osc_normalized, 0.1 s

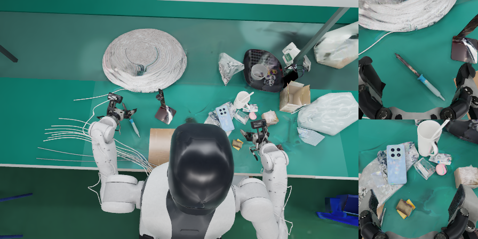R 362 -353 192, 80 19 -57, 25 -97 2, 120. L 456 346 196, 78 -23 -58, -27 -96 1, 120. Camera 20 40 1330, 31 0 -95, 4 -100 1

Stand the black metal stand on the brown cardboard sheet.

[0.000, 0.000, 0.000, 0.000, 0.000, 0.000, -1.00, 0.010, -0.058, -0.015, -0.013, -0.040, -0.011, -1.00]
